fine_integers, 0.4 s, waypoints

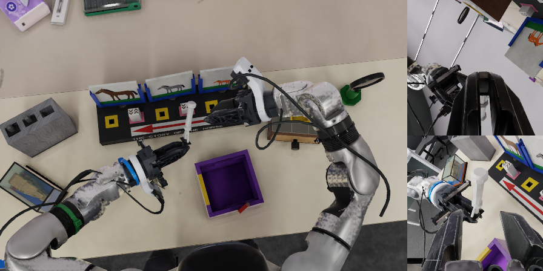R 325 -28 212, 6 90 -42, 67 -35 -65, 35. L 284 36 142, 38 -92 -14, 77 39 -50, 9. Camera 70 17 958, 28 -3 -96, -11 -99 0
32486,-2751,21228,-19258,-7013,-5243,3484,28433,3571,14185,5990,17820,-12400,863

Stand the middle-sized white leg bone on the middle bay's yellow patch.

32428,1470,19118,-19244,-7018,-5233,3600,28512,3590,14235,5998,17779,-12375,0
